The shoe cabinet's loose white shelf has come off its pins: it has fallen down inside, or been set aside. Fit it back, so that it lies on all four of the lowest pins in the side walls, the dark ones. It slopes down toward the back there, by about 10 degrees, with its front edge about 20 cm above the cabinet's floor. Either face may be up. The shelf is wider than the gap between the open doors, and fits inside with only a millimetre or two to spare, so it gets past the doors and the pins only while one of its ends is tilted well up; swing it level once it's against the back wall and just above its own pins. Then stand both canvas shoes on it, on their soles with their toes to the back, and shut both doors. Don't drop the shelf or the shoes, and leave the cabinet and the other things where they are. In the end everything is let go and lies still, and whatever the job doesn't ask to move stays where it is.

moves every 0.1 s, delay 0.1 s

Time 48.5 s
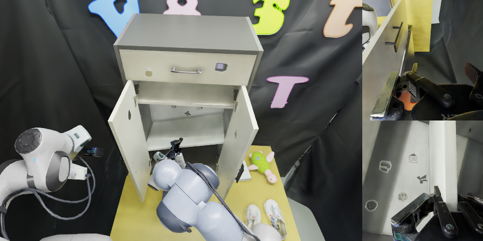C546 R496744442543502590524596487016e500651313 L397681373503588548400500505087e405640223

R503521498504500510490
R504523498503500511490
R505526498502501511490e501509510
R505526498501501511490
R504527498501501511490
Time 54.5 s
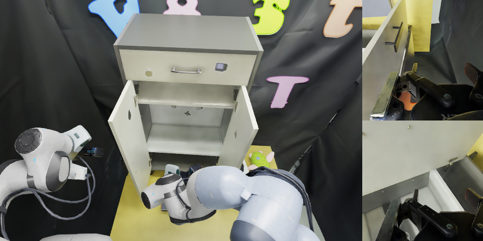C546 R519728379565544561451587489087e546615287 L397681373503588548400500505087e405640223

R538487429487516522500
R541482426487516525500
R543480427488515527500
R543480429489514528500
R527493445491509523500
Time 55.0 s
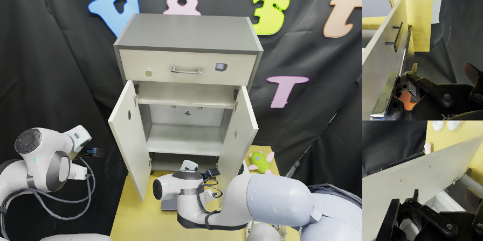C546 R536715363567561543435576495087e573614275 L397681373503588548400500505087e405640223

R510506460493504518500e554524461
R496517473494500513500e524513478
R489522480494499508500
R486523484495499506500
R484521486495499505500
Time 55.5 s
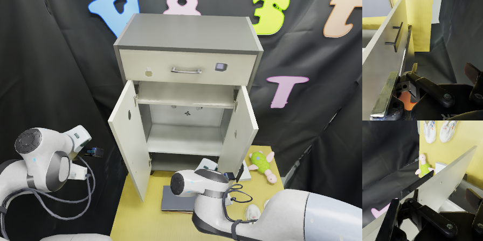C546 R545710354560571537425566497087e595622263 L397681373503588548400500505087e405640223

R486517489496499504500
R490512493497500503500
R494507497
R497503500
hold
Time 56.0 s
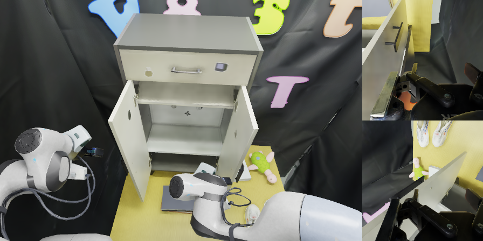C546 R541715351557574535422563494087e593621263 L397681373503588548400500505087e405640223

hold
R500497501
R500497501
R500497501
R500497501
R500498501
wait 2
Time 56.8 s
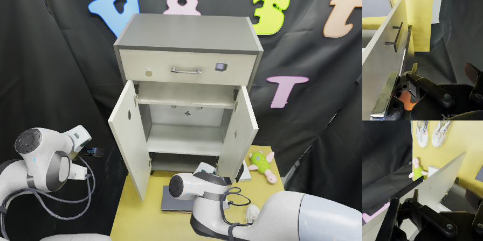C546 R541715351557575535422562494087e593621262 L397681373503588548400500505087e405640223

R516488487498505506500
R531476474497509511500
R541471470497511515500
R545471469498510518500
R544477470498509520500
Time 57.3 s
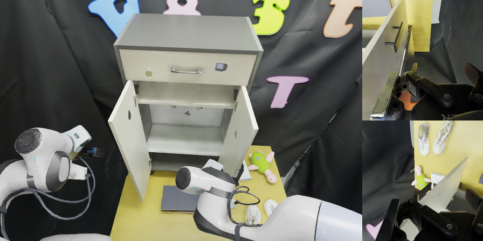C546 R548709347556579526419558500087e599626257 L397681373503588548400500505087e405640223

R532489476499505516500
R532500480499505515500
R535508483498505514500
R541511485497506514500
R532510489498504511500
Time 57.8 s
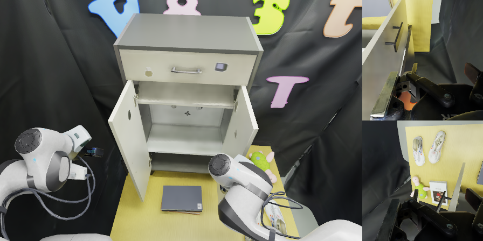C546 R563703340543589516410543507087e614643242 L397681373503588548400500505087e405640223

R533515495499503510500
R534521501500502509500
R539527505499502508500
R530524505500501506500
R526527509501500506500
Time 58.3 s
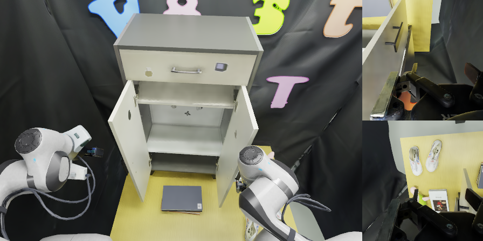C546 R577707340532594508406531510087e616653234 L397681373503588548400500505087e405640223

R524530513501499505500
R527535517501499505500
R520529514501499504500
R520531513501498503500
R522531514501498502500
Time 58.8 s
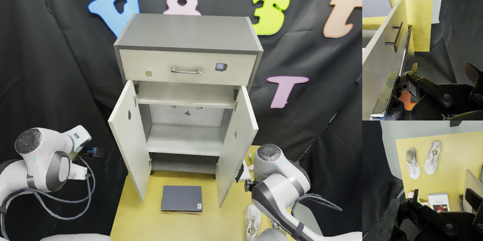C546 R587717344524597504404524511087e618657232 L397681373503588548400500505087e405640223

R527536516501498503500e508511502
R521530513e508510502
R521531512501498502500
R522531513502498502500
R526535514502498502500
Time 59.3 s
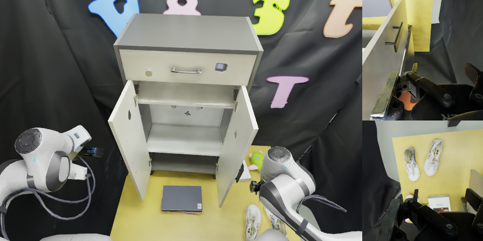C546 R595727347519598503402519511087e619661232 L397681373503588548400500505087e405640223

R520529511502498501500
R520530509502498501500
R521532509503498501500
R524538509504498501500
R518531507503498500500
